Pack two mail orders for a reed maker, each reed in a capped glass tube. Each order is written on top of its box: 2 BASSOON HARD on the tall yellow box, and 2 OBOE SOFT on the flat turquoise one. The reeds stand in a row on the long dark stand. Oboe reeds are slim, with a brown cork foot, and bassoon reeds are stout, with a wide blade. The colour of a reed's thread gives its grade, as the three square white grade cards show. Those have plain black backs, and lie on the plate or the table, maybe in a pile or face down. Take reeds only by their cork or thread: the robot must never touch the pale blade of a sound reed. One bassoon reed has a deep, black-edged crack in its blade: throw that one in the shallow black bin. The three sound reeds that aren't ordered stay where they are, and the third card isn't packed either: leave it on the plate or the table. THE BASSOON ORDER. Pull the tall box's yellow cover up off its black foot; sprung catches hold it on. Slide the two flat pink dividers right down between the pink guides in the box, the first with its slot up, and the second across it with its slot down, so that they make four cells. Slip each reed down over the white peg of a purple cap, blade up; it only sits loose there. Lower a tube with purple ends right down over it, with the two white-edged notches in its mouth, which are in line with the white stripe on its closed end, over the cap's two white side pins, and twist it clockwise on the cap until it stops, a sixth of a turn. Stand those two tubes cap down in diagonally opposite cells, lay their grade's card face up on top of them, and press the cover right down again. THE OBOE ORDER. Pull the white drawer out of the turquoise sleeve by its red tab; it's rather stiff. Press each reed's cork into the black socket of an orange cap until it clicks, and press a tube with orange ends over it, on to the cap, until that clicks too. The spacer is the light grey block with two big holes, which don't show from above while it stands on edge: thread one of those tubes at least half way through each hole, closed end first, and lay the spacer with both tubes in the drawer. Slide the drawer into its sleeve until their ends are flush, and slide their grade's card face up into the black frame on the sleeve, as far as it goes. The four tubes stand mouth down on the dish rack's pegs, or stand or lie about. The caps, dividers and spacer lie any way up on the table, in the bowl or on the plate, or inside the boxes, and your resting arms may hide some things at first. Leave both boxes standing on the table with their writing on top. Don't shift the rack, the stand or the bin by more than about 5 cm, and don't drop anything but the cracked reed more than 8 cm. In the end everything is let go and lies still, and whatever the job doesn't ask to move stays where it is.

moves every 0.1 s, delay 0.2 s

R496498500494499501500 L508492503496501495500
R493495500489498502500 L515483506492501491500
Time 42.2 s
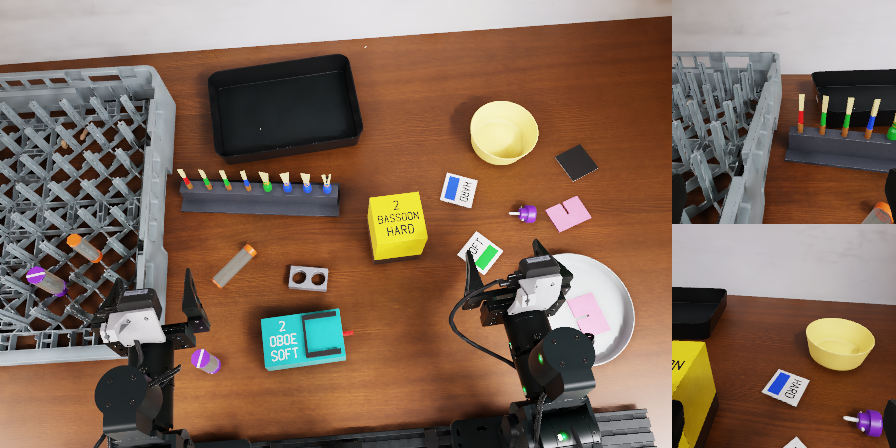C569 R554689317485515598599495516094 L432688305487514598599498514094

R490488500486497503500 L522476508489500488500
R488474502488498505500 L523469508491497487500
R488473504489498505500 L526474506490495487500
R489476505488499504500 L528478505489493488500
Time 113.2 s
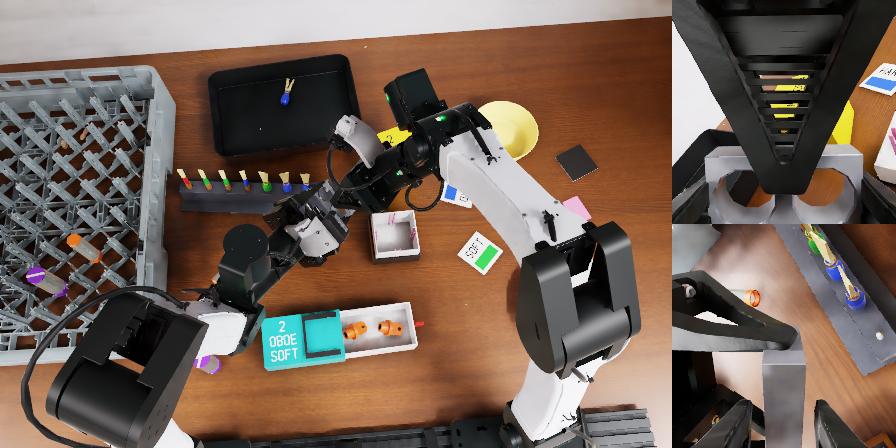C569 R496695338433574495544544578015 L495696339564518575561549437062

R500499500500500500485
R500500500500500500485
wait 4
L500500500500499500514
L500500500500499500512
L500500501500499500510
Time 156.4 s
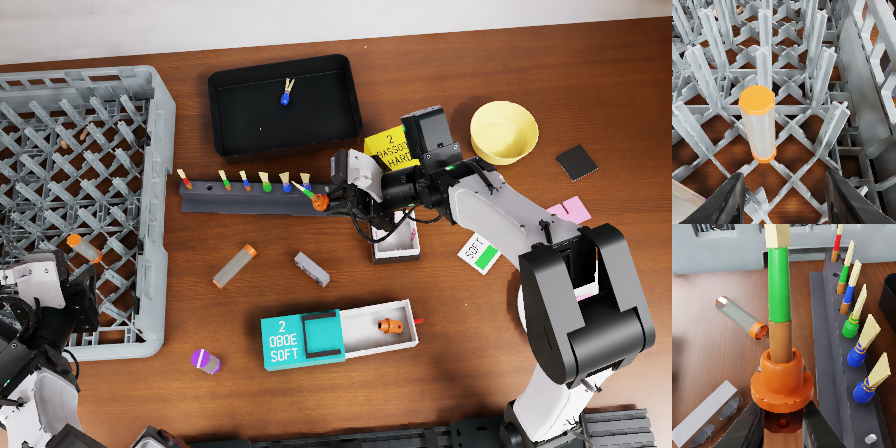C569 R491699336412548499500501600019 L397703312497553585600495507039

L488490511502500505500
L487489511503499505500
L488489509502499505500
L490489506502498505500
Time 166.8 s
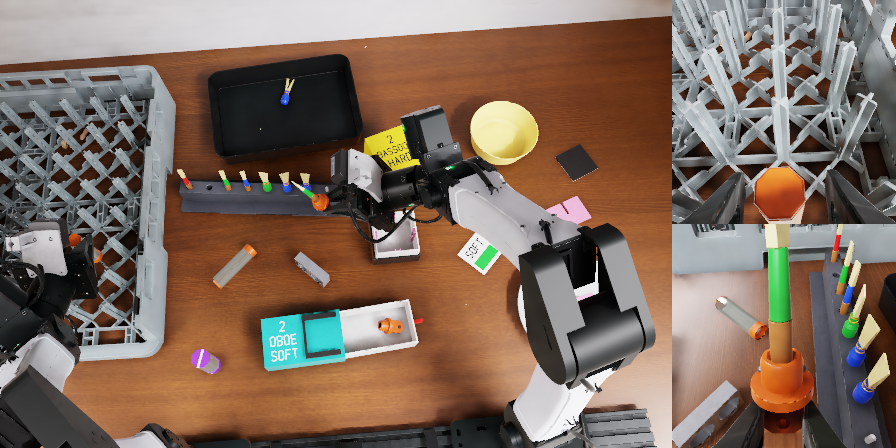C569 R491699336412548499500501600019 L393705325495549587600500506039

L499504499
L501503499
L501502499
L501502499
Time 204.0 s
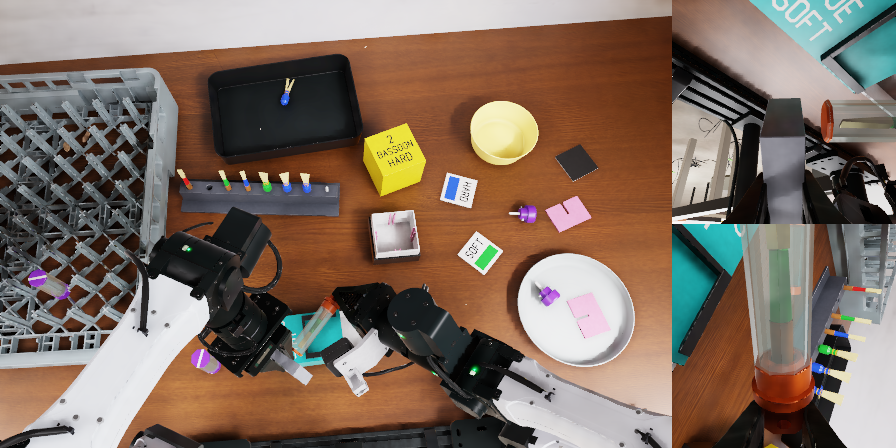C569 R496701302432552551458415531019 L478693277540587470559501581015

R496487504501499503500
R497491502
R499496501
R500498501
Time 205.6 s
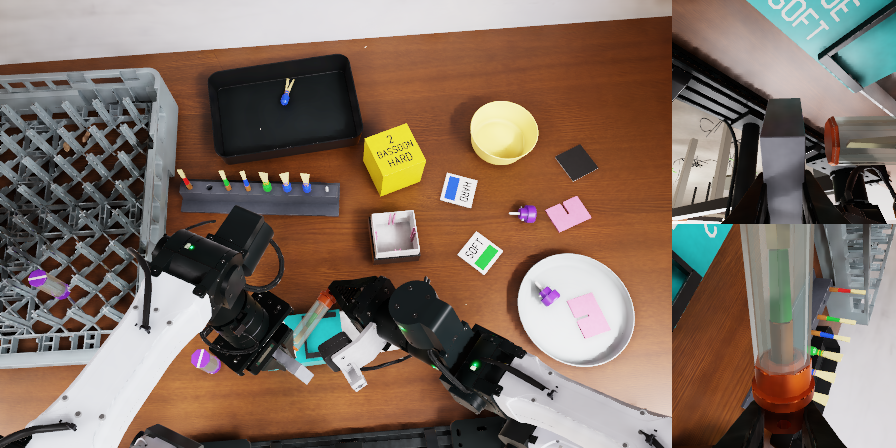C569 R495698304429550551460413530019 L479693277540587469560501580015

L503500505
L503500505
L503500503
L502500502
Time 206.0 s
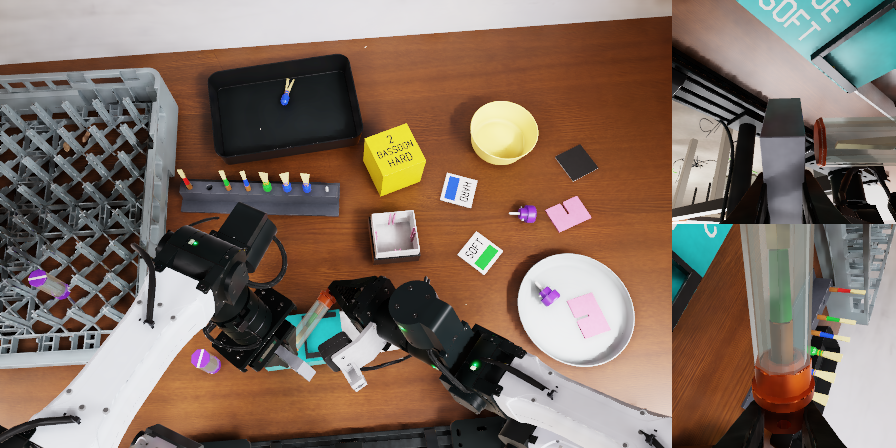C569 R495698304429549551460413530019 L479693279540587469560501580015

hold
hold
hold
hold
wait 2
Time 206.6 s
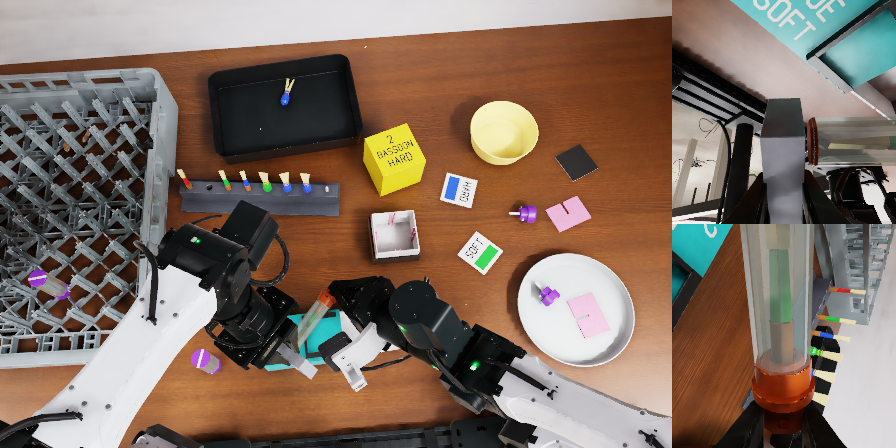C569 R495698304429549551460413530019 L480693279540587470559501580015

hold
hold
L501500501501501499490
L501500502
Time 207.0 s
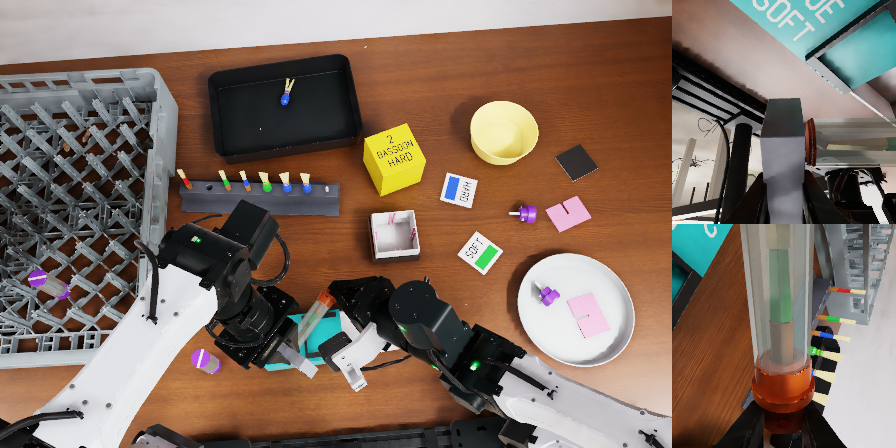C569 R495698304429549551460413530019 L480693279540587470559501581015

L501500503
L502500503
L502500503
L502500502
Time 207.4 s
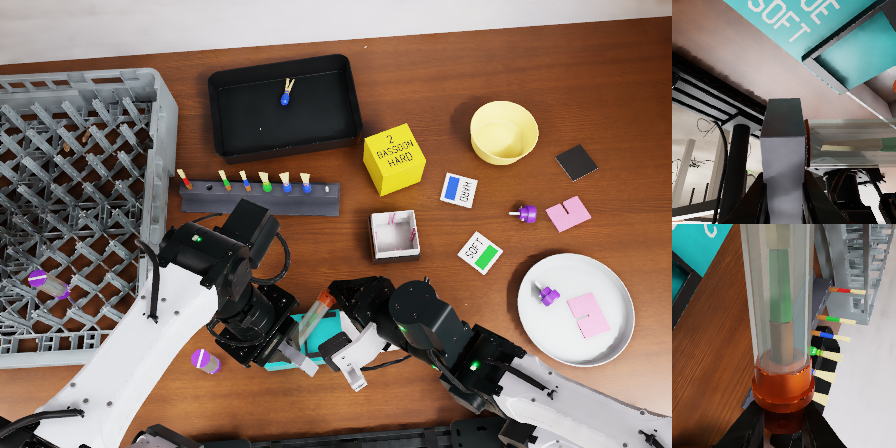C569 R495698304429549551460413530019 L480693280540587470559501581015

L502499502
L502499501
L502499501
hold
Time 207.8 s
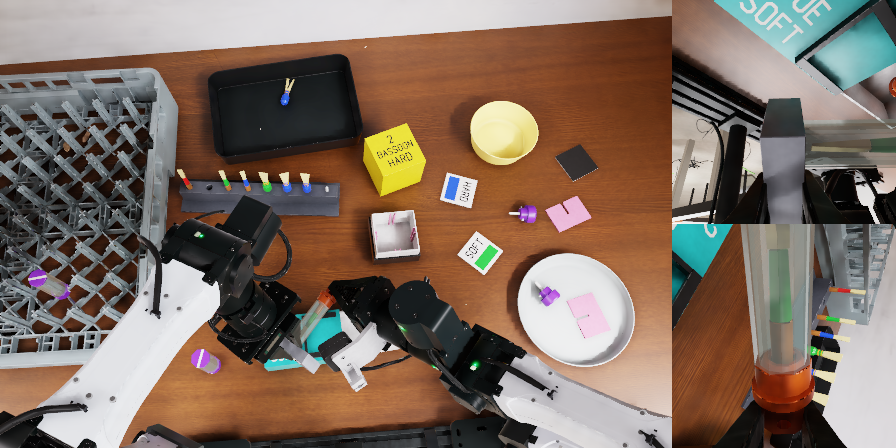C569 R495698304429549551460413530019 L481693281540587470559500581015

hold
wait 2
L502500502
L504500505
L504500505
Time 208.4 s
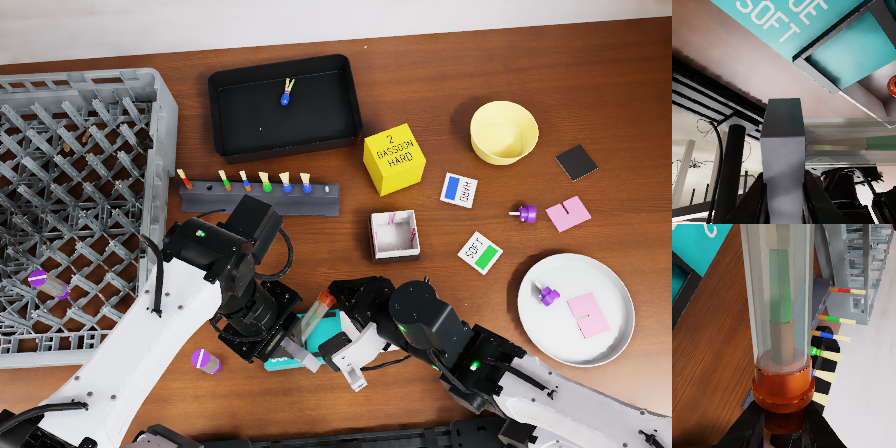C569 R495698304429549551460413530019 L481693281540587470559500580015

L504500505
L505499505
L505499505
L505500505
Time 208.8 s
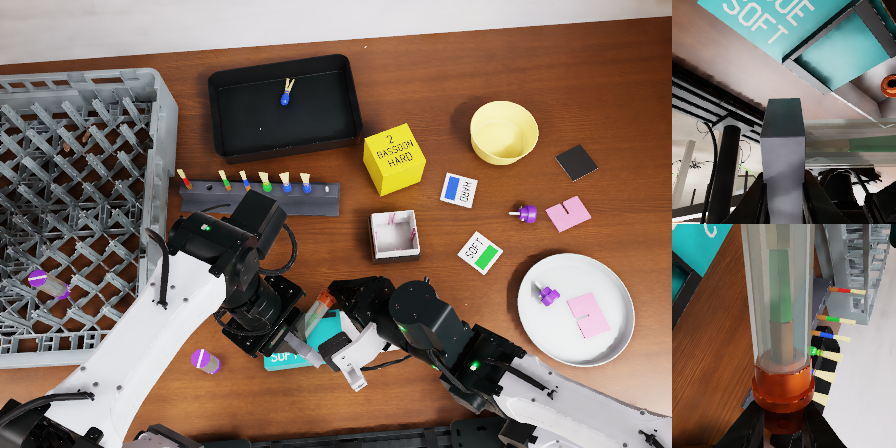C569 R495698304429549551460413530019 L482693283540587470560500580015

L505500506
L504500505
L504500505
L505499506
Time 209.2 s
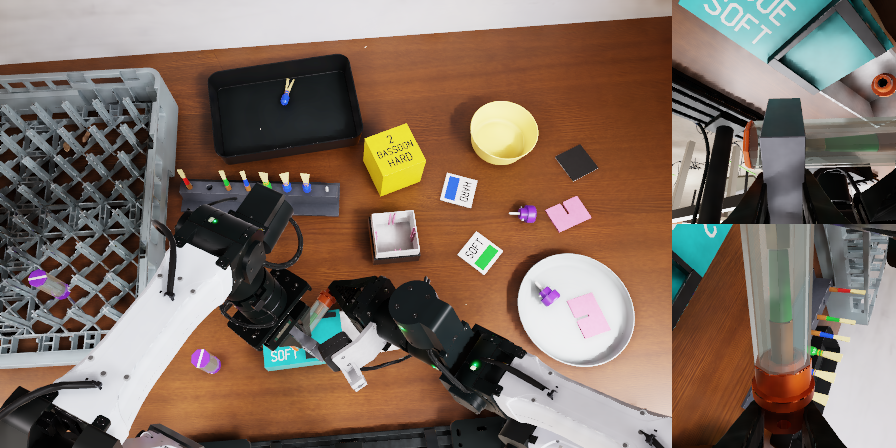C569 R495698304429549551460413530019 L484693285540587470560500580015

L505499505
L505500505
L505500505
L504500505
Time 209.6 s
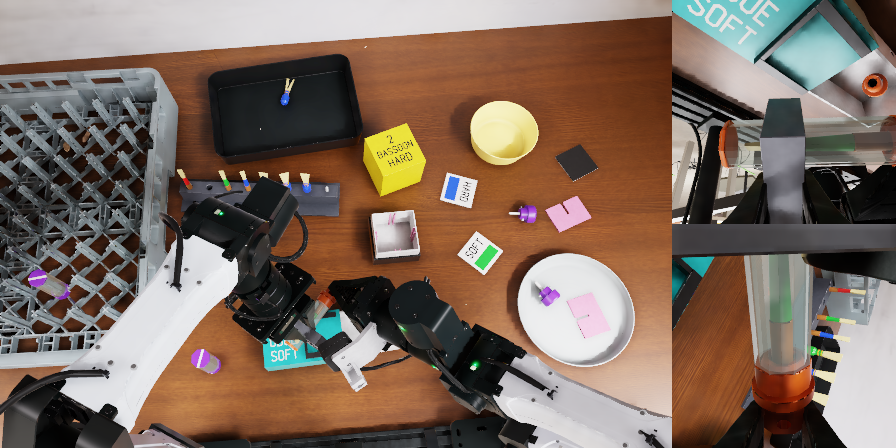C569 R495698304429549551460413530019 L485693287540587470560500580015

L504500506
L505500506
L505500505
L505499505
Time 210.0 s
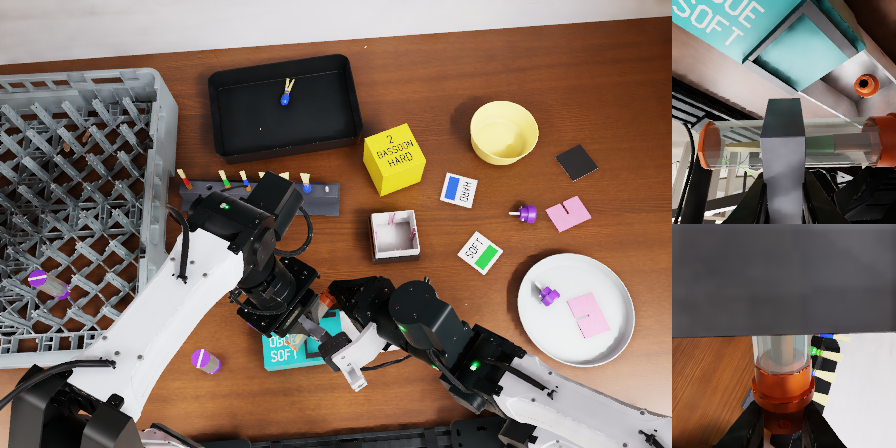C569 R495698304429549551460413530019 L487693289540587470560500580015

L505499506
L504500505
L504500505
L505500505
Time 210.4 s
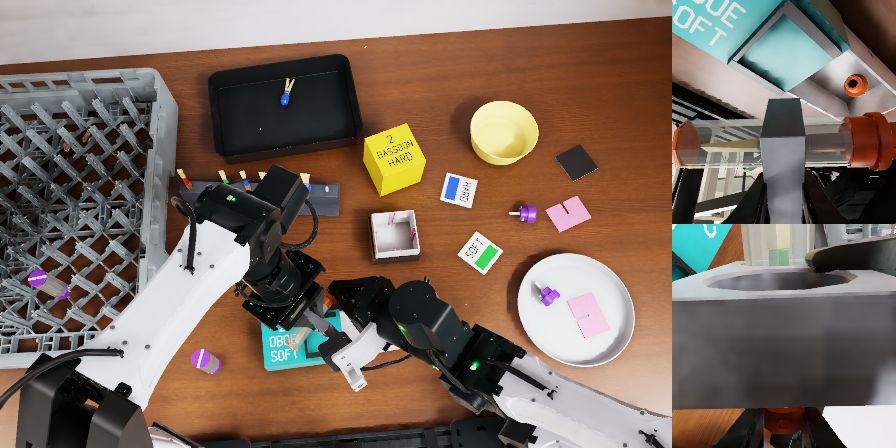C569 R495698304429549551460413530019 L488693291540587470560500580015

L505500505
L503500502
hold
hold
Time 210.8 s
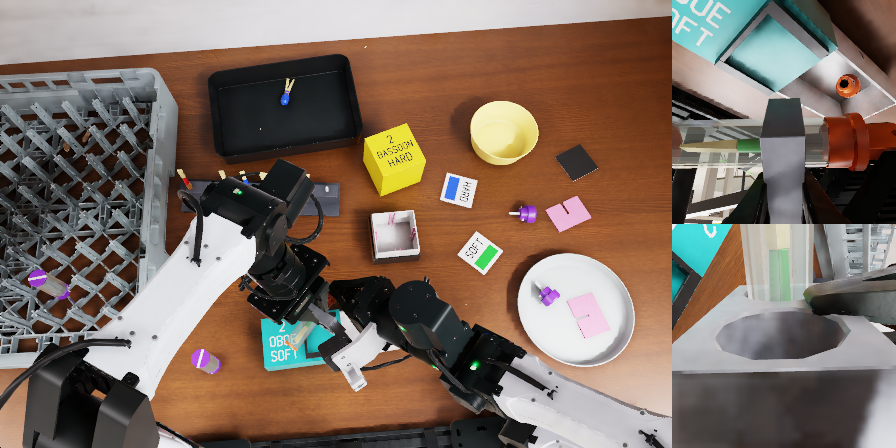C569 R495698304429549551460413530019 L490693293540587470560500580015

hold
R500500500500500500514
R500500500500500500510
hold
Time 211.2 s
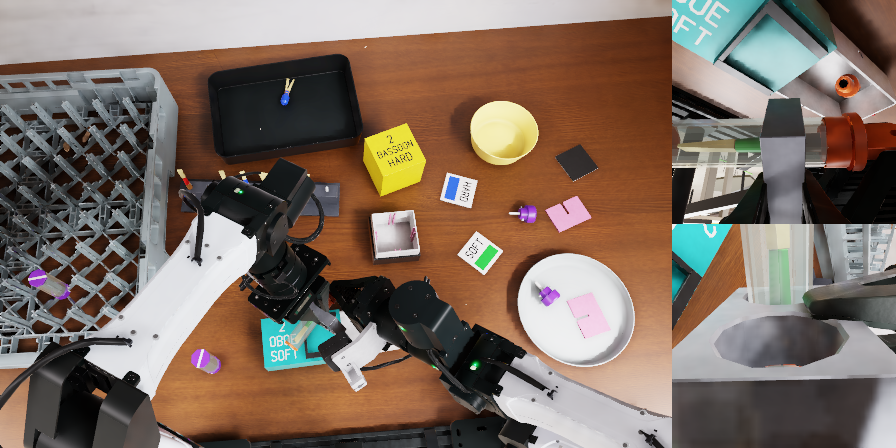C569 R495698304429549551460413530024 L490693293540587470560500580015

hold
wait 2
R506504495499500499500
R511508491498500498500
R514506490498500498500
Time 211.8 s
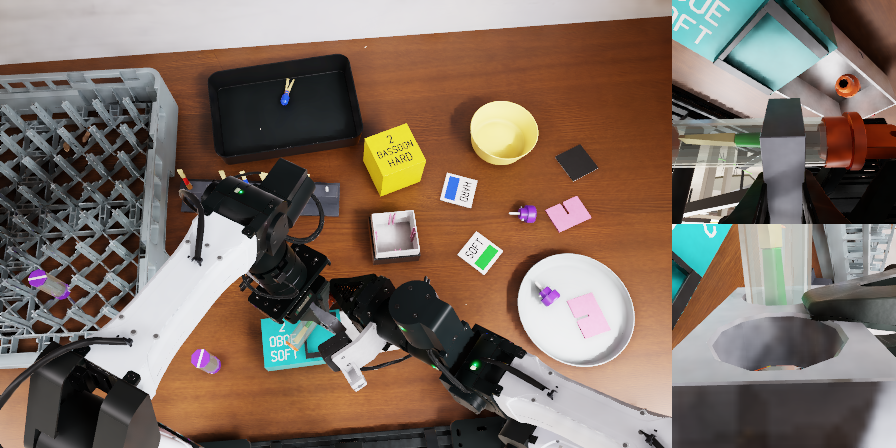C569 R495698304429549551460413530030 L490693293540587470560500580015

R515508489498500497500
R516509488497500497500 L498501504504507499490
R516510487497500497500 L497502507509514499490
R517509487497500497500 L496503507510519499490
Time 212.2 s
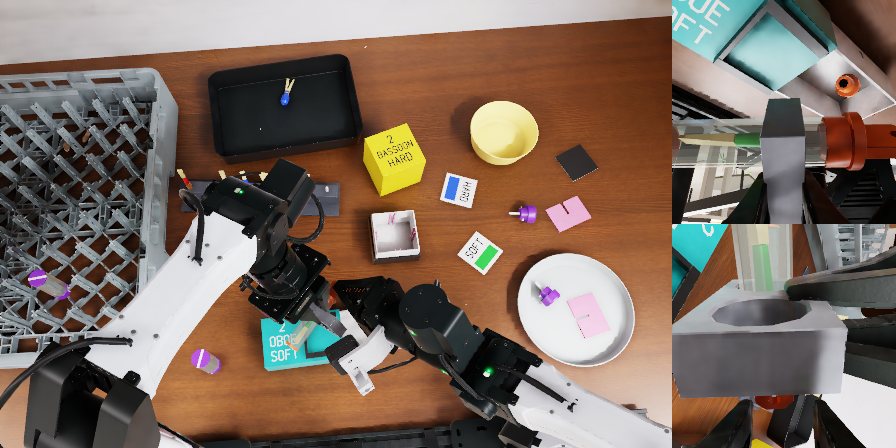C569 R498694302429549551461413529030 L490693293540587470560500580015

R517510486497500497500 L494504505510521500490
R515503491499501498500 L493505506509522502490
R513497495500502500500 L493506507509523504490
R516498502499505499500 L492506507508524505490
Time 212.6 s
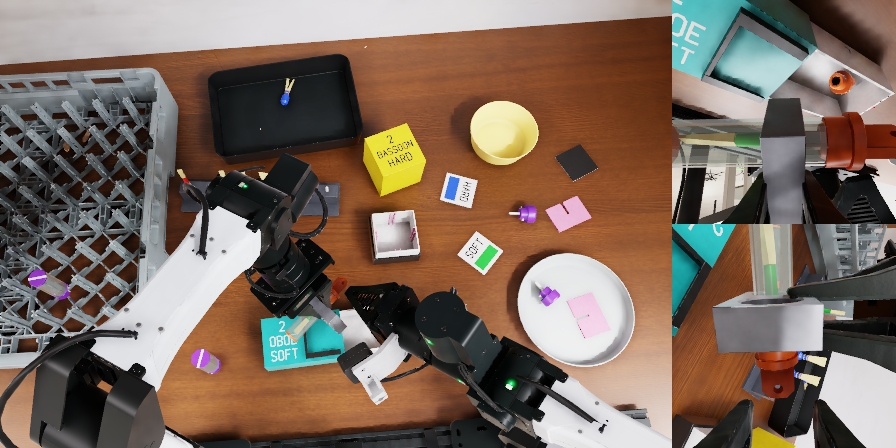C569 R502691299429548552462412529030 L490694295538588471572492569015

R520497508499507499500 L491506507508524506490
R522494515499510500500 L491506508509524506490
R522490518500511501500 L491506508510524506490
R521490519500511500500 L490506508510524506490
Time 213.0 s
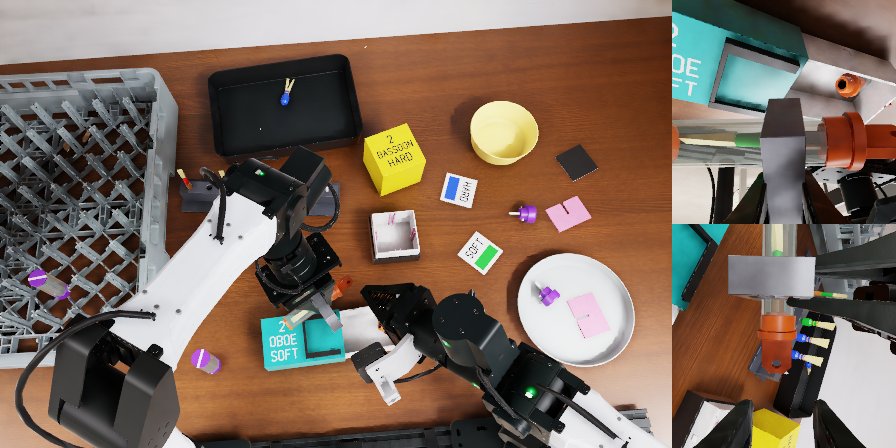C569 R509690301434549557463413532030 L490695298529591469585491551015

R522492519499512500500 L489505508509523506490
R522493519499512500500 L490506509510523505490
R523493519499512500500 L491506511511523505490
R524493519499512500500 L492506511511524504490
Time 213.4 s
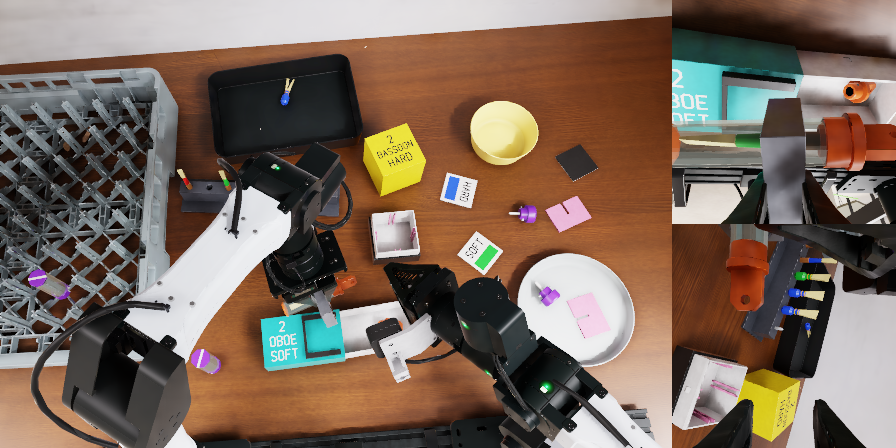C569 R516686308442548566469412537030 L490696300520594472594490532015

R524493518499512500500 L492505511511524504490
R524494517499512499500 L489506508510524504490
R525494516499512499500 L487505505510523504490
R526494515499512500500 L488506505510523504490
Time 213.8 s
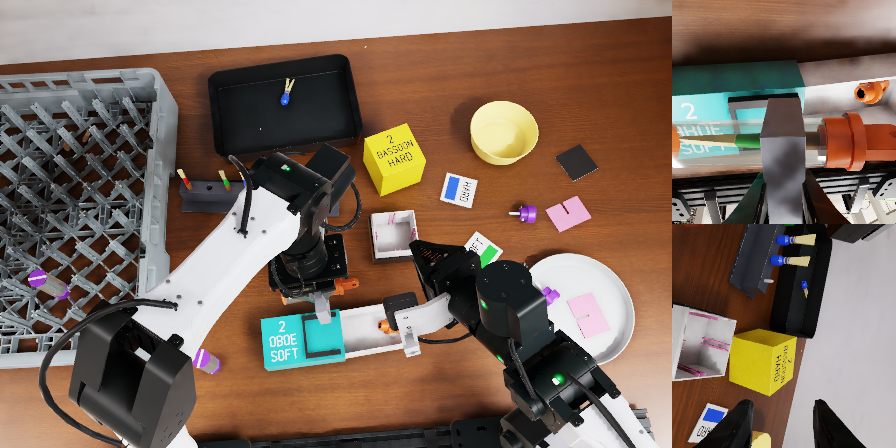C569 R525682315452548574475412540030 L489697301514596476599489511015

R528495514498512500500 L488506505510524504490
R528495512498512499500 L487506504509524504490
R528494511498512500500 L487506504509524504490
R523496508498510500500 L487505504509524503490
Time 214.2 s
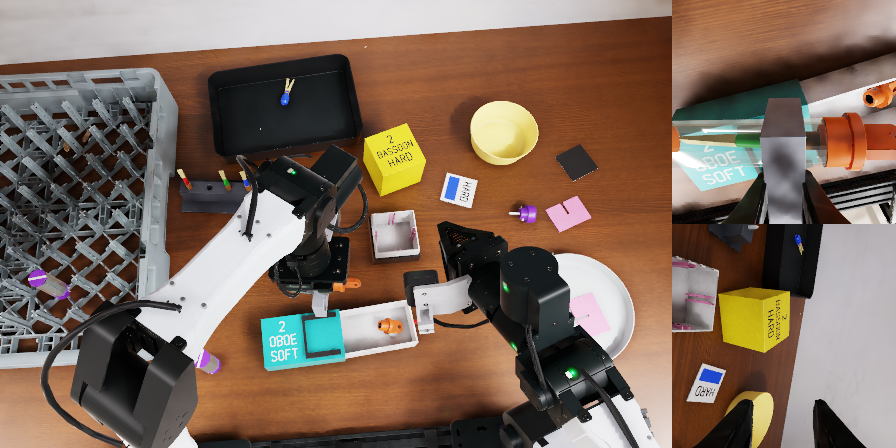C569 R535679320464547580481412543030 L489699304510598482599488489015

R519498505498508500500 L487504503509524502490
R511501502498504500500 L485503505508523502490
R505502501 L483501507509522501490
R501503500 L484500507509523501490
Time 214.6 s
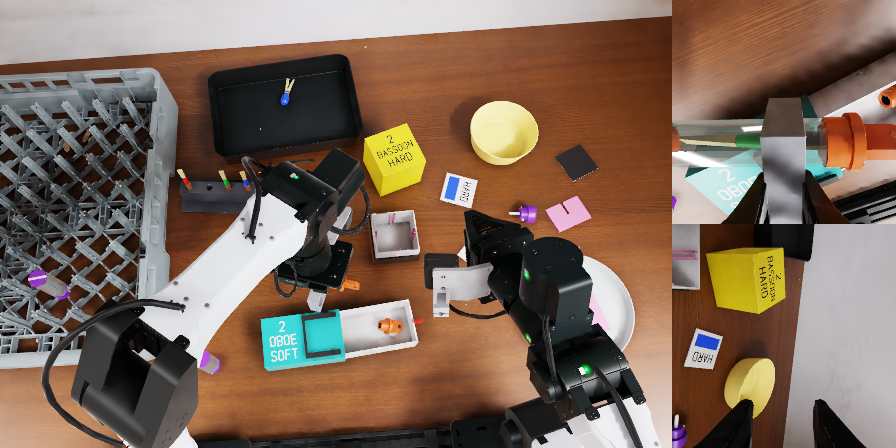C569 R542677322473547584486412545030 L489701306508599487594489468015

R499503499 L483500506508523501490
R499503499 L484501506508523501490
R499503499 L484501506507523500490
R499502500 L486504504505523500490
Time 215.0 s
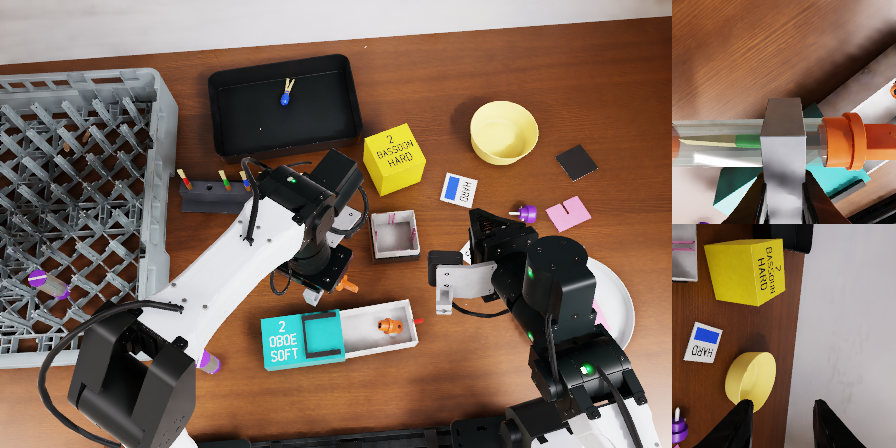C569 R542677322473548584486412546030 L488703309509599492585489449015

R499502500 L487506504504524499490
R499502500 L488506504504524499490
R499502500 L488506503503524500490
L491503506504524499490
